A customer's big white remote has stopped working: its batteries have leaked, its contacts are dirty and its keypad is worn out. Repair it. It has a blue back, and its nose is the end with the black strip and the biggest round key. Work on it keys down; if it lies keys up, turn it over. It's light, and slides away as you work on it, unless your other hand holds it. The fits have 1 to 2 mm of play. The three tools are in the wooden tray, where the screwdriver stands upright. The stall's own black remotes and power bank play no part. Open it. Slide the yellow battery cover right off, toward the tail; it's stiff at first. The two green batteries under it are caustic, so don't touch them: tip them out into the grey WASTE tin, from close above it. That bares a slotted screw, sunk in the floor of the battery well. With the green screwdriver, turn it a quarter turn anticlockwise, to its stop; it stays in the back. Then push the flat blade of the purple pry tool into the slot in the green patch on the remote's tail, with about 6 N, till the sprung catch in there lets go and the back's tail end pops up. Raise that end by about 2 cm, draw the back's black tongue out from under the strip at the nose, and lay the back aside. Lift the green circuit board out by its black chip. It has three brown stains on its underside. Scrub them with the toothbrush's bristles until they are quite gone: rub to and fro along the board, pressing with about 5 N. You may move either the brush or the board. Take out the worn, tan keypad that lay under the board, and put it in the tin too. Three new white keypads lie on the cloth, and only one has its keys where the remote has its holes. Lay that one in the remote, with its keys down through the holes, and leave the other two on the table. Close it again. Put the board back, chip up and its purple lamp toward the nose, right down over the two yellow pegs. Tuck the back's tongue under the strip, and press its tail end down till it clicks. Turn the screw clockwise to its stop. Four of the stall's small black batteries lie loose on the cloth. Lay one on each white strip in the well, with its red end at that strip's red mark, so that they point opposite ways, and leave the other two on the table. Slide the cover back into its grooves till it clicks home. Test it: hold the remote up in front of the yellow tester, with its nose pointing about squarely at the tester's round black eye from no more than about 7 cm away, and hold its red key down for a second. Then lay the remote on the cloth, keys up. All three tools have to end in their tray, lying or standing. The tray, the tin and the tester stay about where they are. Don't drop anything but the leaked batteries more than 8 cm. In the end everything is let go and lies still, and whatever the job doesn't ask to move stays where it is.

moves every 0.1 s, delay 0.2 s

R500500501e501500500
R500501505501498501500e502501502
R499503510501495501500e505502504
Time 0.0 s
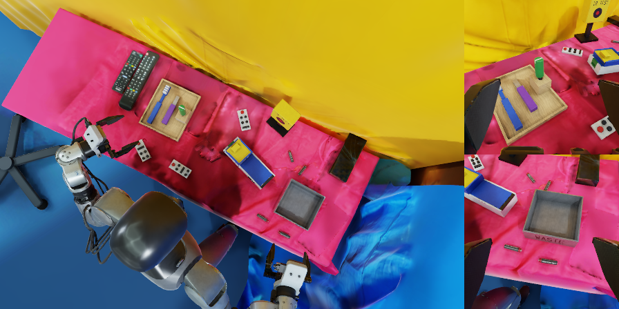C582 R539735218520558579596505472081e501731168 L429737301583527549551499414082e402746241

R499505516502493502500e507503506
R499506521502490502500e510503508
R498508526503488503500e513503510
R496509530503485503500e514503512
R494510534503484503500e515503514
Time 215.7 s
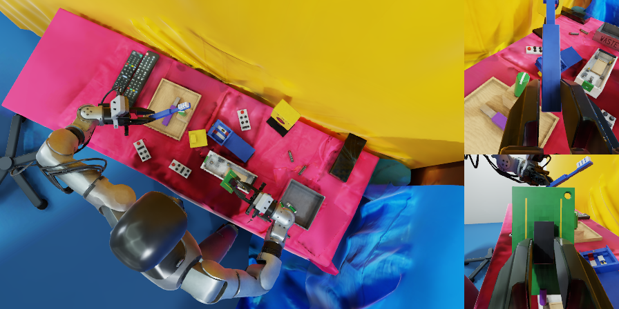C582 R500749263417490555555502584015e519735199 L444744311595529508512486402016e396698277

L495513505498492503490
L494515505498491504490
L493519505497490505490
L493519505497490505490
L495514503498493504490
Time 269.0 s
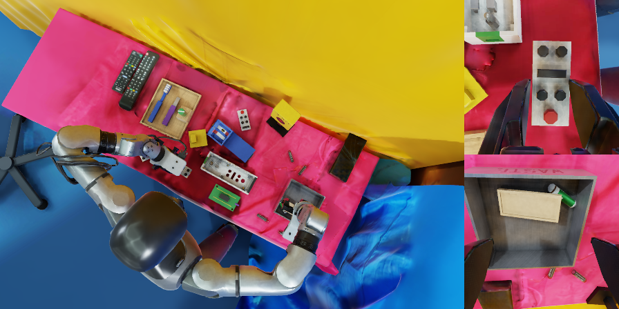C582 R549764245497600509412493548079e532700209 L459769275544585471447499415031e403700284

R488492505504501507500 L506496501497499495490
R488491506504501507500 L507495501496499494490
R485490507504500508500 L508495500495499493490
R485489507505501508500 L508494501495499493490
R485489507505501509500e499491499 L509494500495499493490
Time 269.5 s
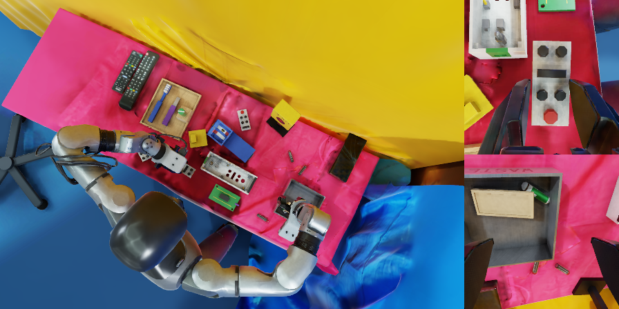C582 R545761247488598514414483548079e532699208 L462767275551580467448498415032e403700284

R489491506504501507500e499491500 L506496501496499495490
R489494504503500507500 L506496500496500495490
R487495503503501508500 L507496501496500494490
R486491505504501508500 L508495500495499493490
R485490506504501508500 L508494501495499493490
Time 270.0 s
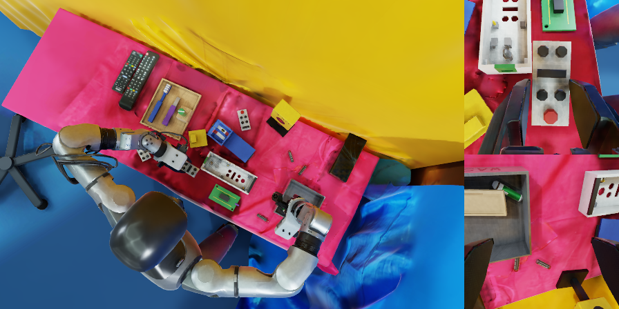C582 R540757250478596519417472547079e532697208 L466765274557573463448498415032e403701285

R485489507504501509500 L508494501495499493490
R488491507504501507500 L506496501496499495490
R488491507504501507500 L506496501496499495490
R487490508505501507500 L507495501495499495490
R486489507505501508500e499493499 L508494501495499494490
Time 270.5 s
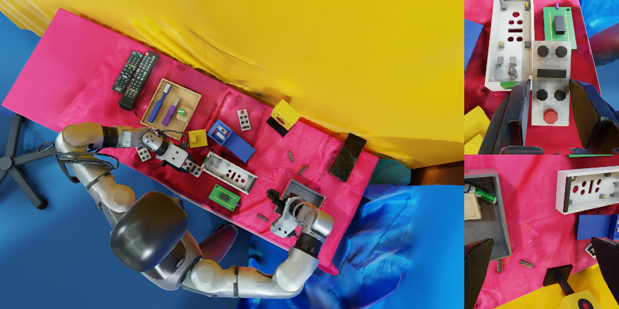C582 R534754252469592524421461547079e532696208 L469762274564564458448497415032e404703286

R485488507505501508500e499492499 L508494501495499493490
R485491506504501509500 L508494502495499493490
R488495504503501508500 L507495502496499494490
R488493505504501508500 L508494502496499494490
R487492506504501509500 L508494502496499493490
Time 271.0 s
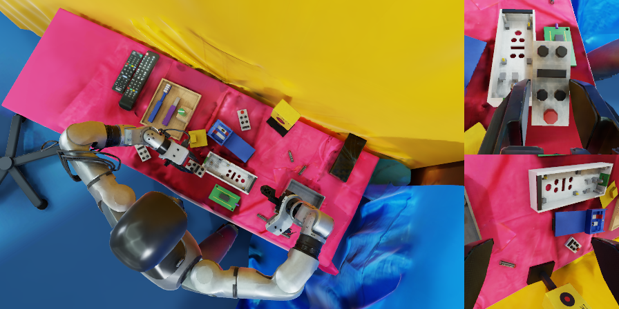C582 R529750255460587530426450545079e532694207 L473760274569555454447495415032e405704287

R485490507505501510500 L510493502495499492490
R484490508505501510500 L510492502495499492490
R486491508505501509500 L509493502496499493490
R486493507506501511500 L510492503495499491490
R487494507507501512500 L512490503493499490490
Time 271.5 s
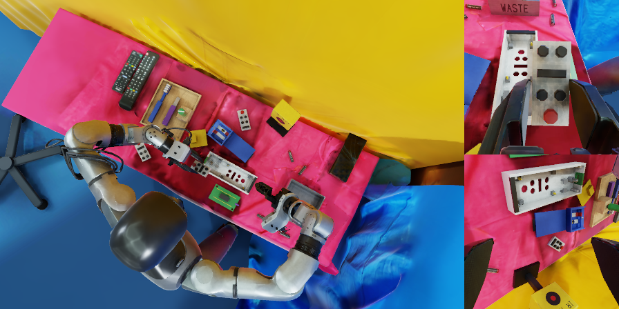C582 R523746258450579535433439542079e532694207 L477757273575544450447494416032e408707288

R486494508508501514500 L514488503492499488490
R490495506506501509500 L510491504495498491490
R491497506506501510500 L510491504495498491490
R490496506507501511500 L511490504494498490490
R489497507508501513500e501505501 L514489503493499488490
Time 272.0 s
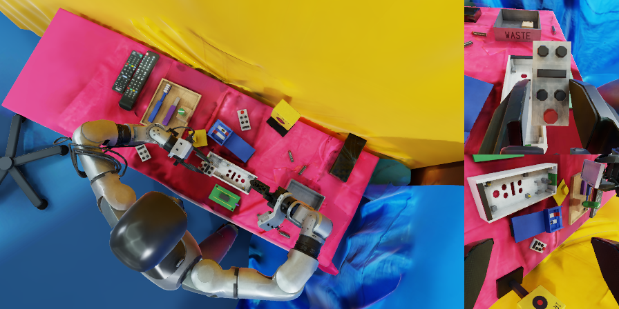C582 R519745260440568542443427538079e532696207 L481754273579529447446493416032e410711290

R494497506506501509500 L510491504495498492490
R493501504505501510500 L510491504496498492490
R492501503506501511500 L511490504494499491490
R492501504507502513500 L514489503493499488490
R494499504506501509500 L510491505495498491490
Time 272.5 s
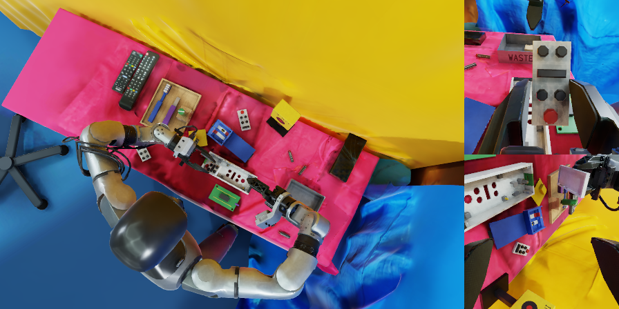C582 R515744262431554548456416532079e532698207 L486750273582513445445492417032e413716290

R494498505506501510500 L510491505496498491490
R494498505507501511500 L511490504495498491490
R493499505507501512500 L513490503494499489490
R495498505506501509500 L509491505495498491490
R495498505506502509500 L508492505496498492490
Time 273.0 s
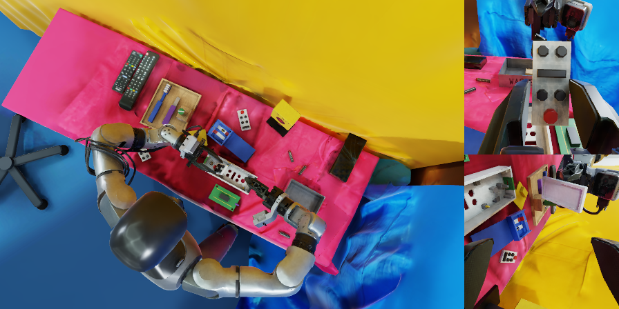C582 R512745263424538553471408525079e532703207 L491746272583496444444491417032e418722290

R494499505506502510500 L508492505496498493490
R494499504507502511500 L509492503496499492490
R495498504506501510500 L508493504496498493490
R495498504506501510500 L505495504497498495490
R494499505507501511500 L503496504498498496490
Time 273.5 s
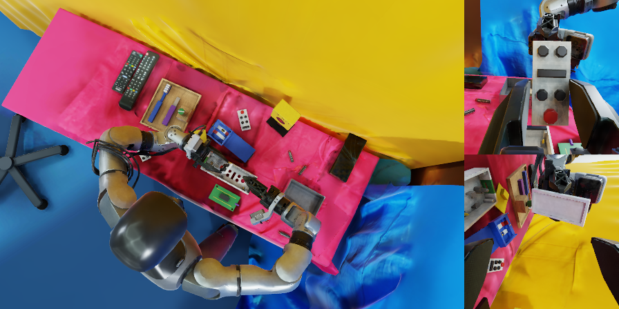C582 R509745265421523557485403518079e532707209 L495743272582482446444491418032e422726290

R494499504507502511500 L502497503499499497490
R495499504506502510500 L502498503
R496498503505502509500 L502499503
R496499503505501509500 L501500502
R497499502505501508500
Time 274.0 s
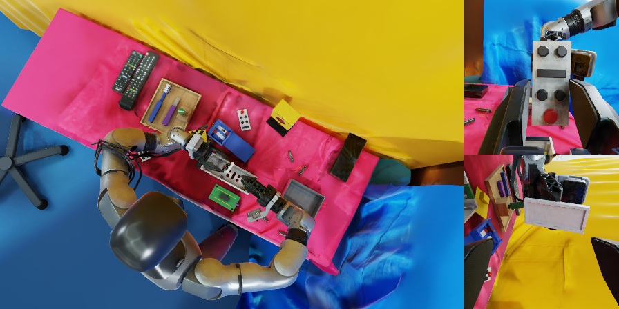C582 R507745267420506559499400510079e531712210 L497741273581476447444491418032e423728289

R497500502504501507500 L500499502
R497500502504501507500 L500500502
R497499502504501507500
R497500502504501507500 L500499502
R497500501504502507500 L500499502
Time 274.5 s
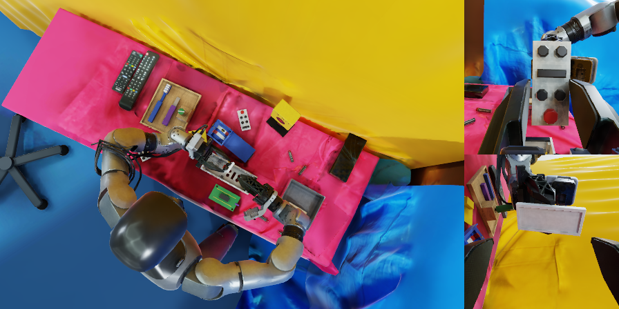C582 R505745268420494560510401503079e530716212 L497741273581476447444491418032e423728289

R496500502504501507500
R497499502504501507500
R497499502504501507500
R498501501503501507500
R498500500502501506500
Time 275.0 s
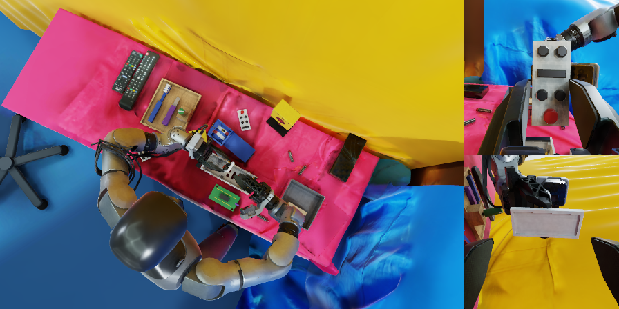C582 R503745269422483560519402498079e528720214 L497741273582476447444491418032e423728289

R499501500501501503500
hold
hold
hold
R499497502
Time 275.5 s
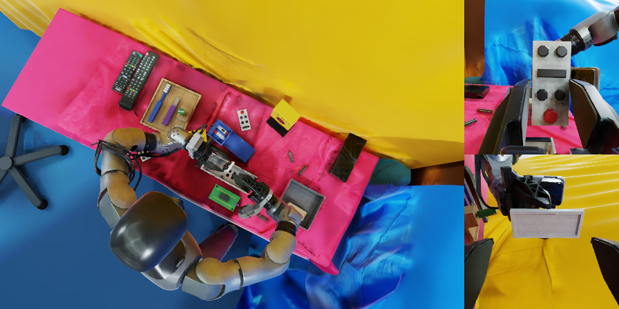C582 R503745269423478560524403495079e527722215 L497741273582476447444491417032e423728289

R498494506500502502500
R496494507
R496494506
R496497505
R496497504
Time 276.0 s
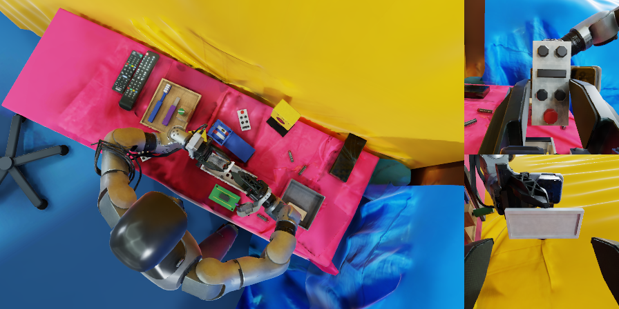C582 R502744271424477561525403495079e527722215 L497741273582476447444492417032e423728289

R496497504
R496497503
R497497503
R497498503
R496497503
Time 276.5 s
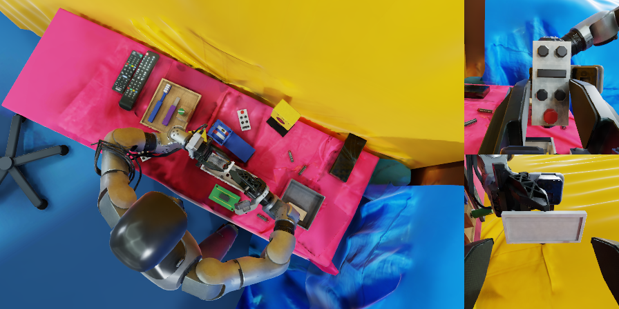C582 R500743273425478562525403495079e527722215 L497741273582476447444492417032e423728289

R496497504
R495497504
R496497504
R495496503
R496497503
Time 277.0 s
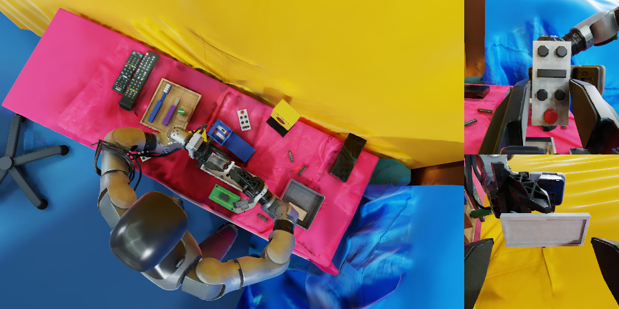C582 R499743274425478562525403495079e527722215 L497741273582476447444492417032e423728289

R496497503
R497498503
R498497503
R498497502
R498497501
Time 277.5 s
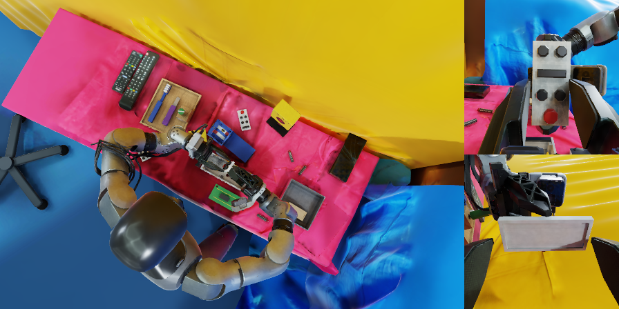C582 R498743275425478562525403495079e527722215 L497741273582476447444492417032e423728289

R498497501
R498497501
R499498501
R499498501
R499498501
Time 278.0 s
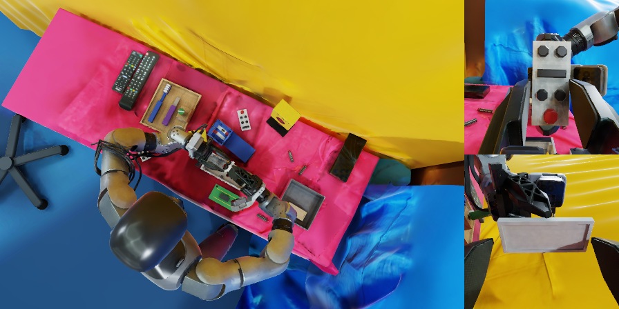C582 R497743275425478562525403495079e527722215 L497741273582476447444492417032e423728289

R499498501
R499498501
R499498501
R500498501
R500498500
hold
R500498500
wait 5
R500499500501500500460
R500499500501500500460
R500500500500500499460
R500500500500500499460
R500500500500500500460
hold
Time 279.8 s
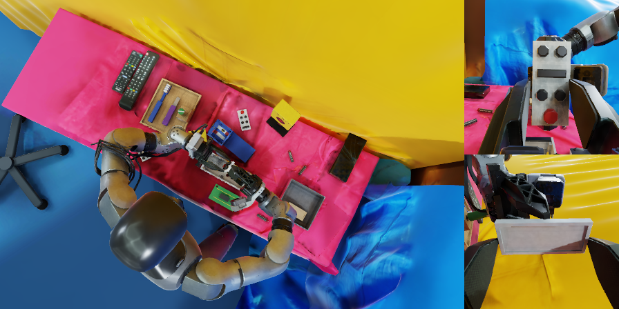C582 R497742275425477562525403495071e527722215 L497741273582476447444492417032e423728289

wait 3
L500501500500500500516
L500501500500500500516
L500501500500500500514
hold
hold
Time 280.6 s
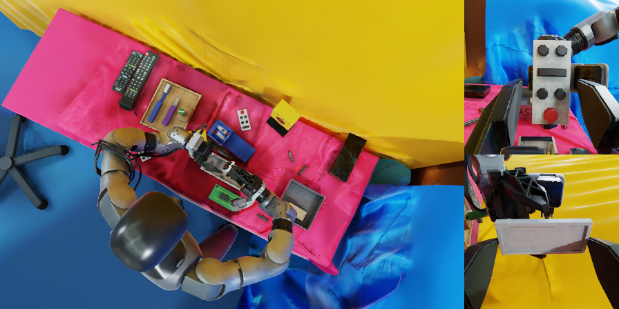C582 R498742275425477562525403495071e527722215 L497741274582476448445492417045e423728289

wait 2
L497501502
L494502504
L492502506
L491502507
L492502507
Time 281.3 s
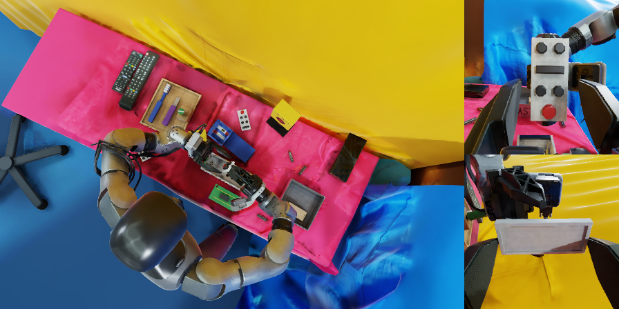C582 R497742275425477562525403495071e527722215 L496742274581476447444492418046e423728289

L493502506
L494502506
L494501505
L494501505
L494501505
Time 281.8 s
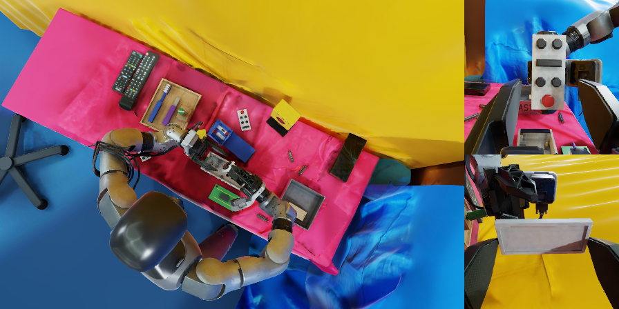C582 R497742275425477562525403495071e527722215 L493742276581476447444492418046e421728288

L495502505
L495502505
L495502505
L494502505
L494502505
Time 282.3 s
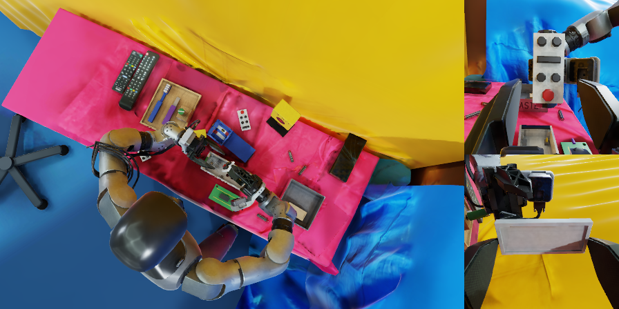C582 R497742275425477562525403495071e527722215 L491743277581476447444492418046e421728288

L494502505
L495502505
L495502505
L497501504e495503497
L498501503e495503497
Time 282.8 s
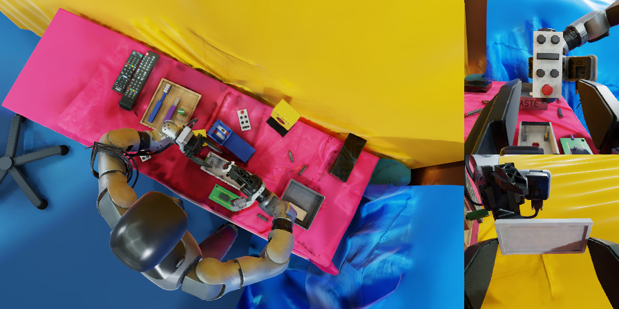C582 R497742275425477562525403495071e527722215 L489743278581476447444492418046e420729288

hold
hold
hold
hold
hold
